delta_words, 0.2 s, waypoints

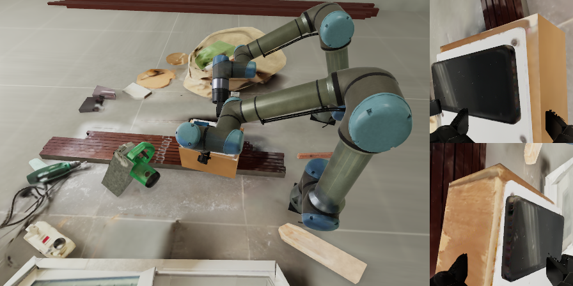R 23 777 842, -2 65 -76, -3 -76 -65, 88. L -12 767 721, 21 79 58, -26 62 -74, 88. Camera 970, 0 72 69, 100 0 0

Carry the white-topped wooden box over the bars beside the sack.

R right 2 up 6 away 16 tipleft 1 close 1 L right 2 up 2 away 22 tipaway 0
